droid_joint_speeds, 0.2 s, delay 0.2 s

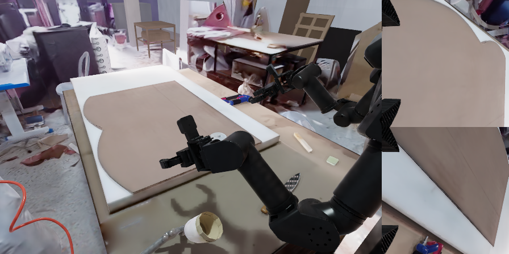R joints -19 -18 -10 -113 11 73 44, 582 -340 162, 77 22 -60, 25 -97 -2, 105. L joints -17 27 8 -113 12 71 -25, 585 343 166, 79 -20 -59, -25 -97 -1, 105. Camera 129 820 716, 52 -67 -53, -79 -61 0

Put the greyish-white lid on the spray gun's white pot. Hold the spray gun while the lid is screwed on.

[-0.03, -0.27, 0.36, -0.11, 0.00, 0.04, 0.17, 0.00, -0.07, 0.02, 0.42, 0.06, 0.19, 0.36, -0.18, 0.00]
